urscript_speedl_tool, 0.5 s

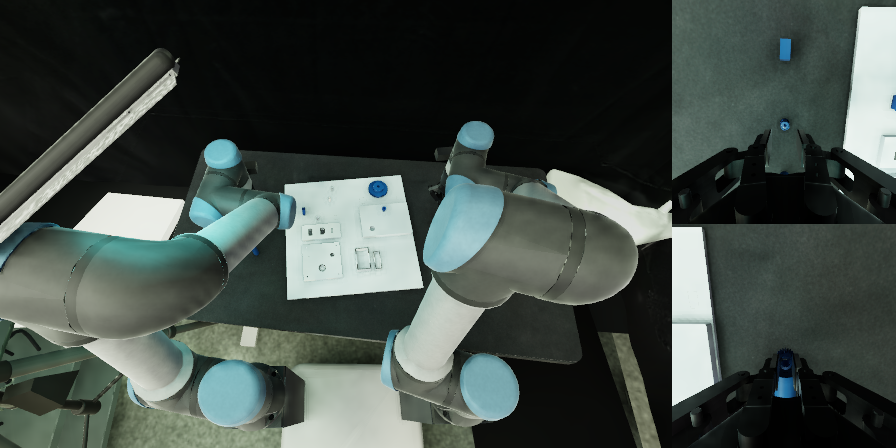R 308 930 552, 0 100 -1, 100 0 9, 14. L -264 930 508, 1 100 -1, 100 0 8, 27. Camera 1001, -2 89 46, 100 2 0

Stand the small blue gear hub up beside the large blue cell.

speedl(in_tool([0.003, -0.003, -0.002, 0.00, 0.01, 0.00]), a=5) # right
rq_move(254) # right
speedl(in_tool([0.044, 0.238, 0.005, 0.00, 0.00, 0.33]), a=5) # left
rq_move(173) # left
